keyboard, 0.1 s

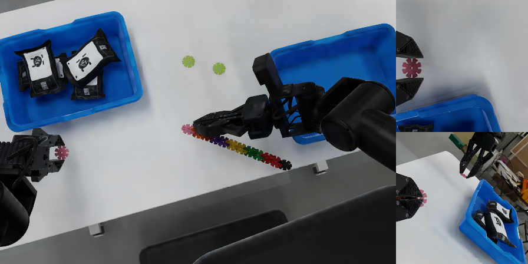R 5 895 217, -88 47 -5, 27 58 77, 2. L -320 935 165, 4 98 21, 3 -21 98, 31. Camera 1008, 0 97 22, 100 0 0

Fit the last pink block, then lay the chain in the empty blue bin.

R> x2 L> d14 r4 w5 i2 e1 x15
